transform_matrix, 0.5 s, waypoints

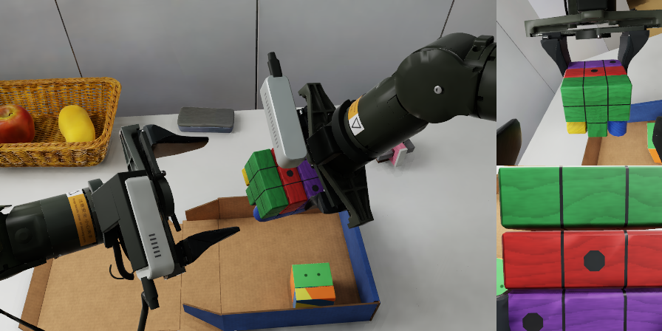R 264 -38 234, 28 42 -86, 88 24 40, 71. L 231 63 265, 42 -89 -18, -83 -30 -47, 99. Camera -85 41 652, 66 -3 -75, -5 -100 0
right matrix: -0.378 0.883 0.279 0.264 0.875 0.243 0.418 -0.038 0.302 0.402 -0.865 0.234; gripper: 0.071
left matrix: -0.369 -0.830 0.418 0.231 -0.343 -0.296 -0.891 0.063 0.864 -0.472 -0.176 0.265; gripper: 0.099

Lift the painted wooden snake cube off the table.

right matrix: -0.438 0.850 0.292 0.257 0.846 0.280 0.455 -0.031 0.305 0.446 -0.841 0.252; gripper: 0.055
left matrix: -0.403 -0.832 0.381 0.220 -0.313 -0.266 -0.912 0.060 0.860 -0.487 -0.153 0.268; gripper: 0.100
